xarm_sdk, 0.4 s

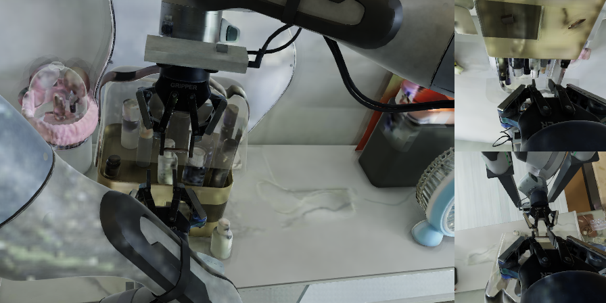R 518 -124 266, -39 4 -92, 14 99 -1, 41. L 524 -107 194, 98 -5 17, 6 100 -7, 39. Camera -3 -3 751, 70 -28 -66, -20 -96 19
right.set_servo_cartesian([517.6, -123.7, 265.9, -179.3, -22.9, 171.8])
right.set_gripper_position(396)
left.set_servo_cartesian([523.8, -107.4, 194.2, -21.6, 79.8, -24.9])
left.set_gripper_position(376)

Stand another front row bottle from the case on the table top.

right.set_servo_cartesian([521.5, -124.3, 268.0, -179.9, -22.2, 172.1])
right.set_gripper_position(3)
left.set_servo_cartesian([529.5, -118.9, 198.4, -18.1, 79.5, -24.1])
left.set_gripper_position(373)
